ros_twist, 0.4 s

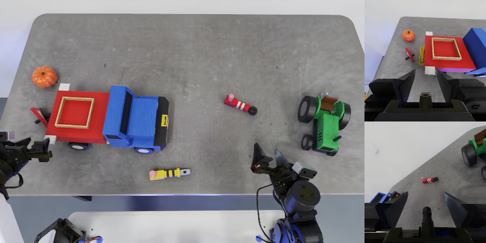R 235 -260 117, 95 17 -27, -3 -80 -59, 88. L 260 399 143, 73 -8 -68, -5 -100 7, 53. Camera 9 -5 835, 41 -1 -91, -1 -100 1

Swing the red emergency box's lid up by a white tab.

right_twist: {linear: {x: 0.000, y: 0.000, z: 0.000}, angular: {x: 0.00, y: 0.00, z: 0.00}}
right_gripper: {position: 0.088}
left_twist: {linear: {x: -0.026, y: -0.019, z: -0.010}, angular: {x: 0.06, y: -0.05, z: -0.03}}
left_gripper: {position: 0.052}
